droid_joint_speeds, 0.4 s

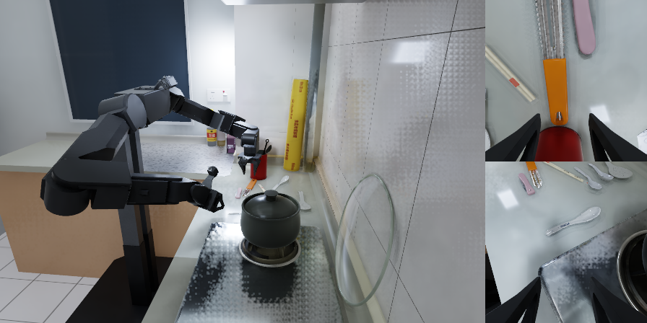R joints -14 72 42 -115 -56 23 24, 318 -228 117, 37 67 -65, 88 -48 0, 49. L joints 54 -39 -67 89 60 -57 -86, 397 191 69, 0 0 -100, -98 20 0, 49. Camera 516 -1138 614, -11 93 -34, 99 11 0

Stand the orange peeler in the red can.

[0.00, 0.00, 0.00, 0.00, 0.00, 0.00, 0.00, 0.50, 0.07, -0.02, -0.24, -0.04, -0.20, 0.08, 0.33, 0.51]
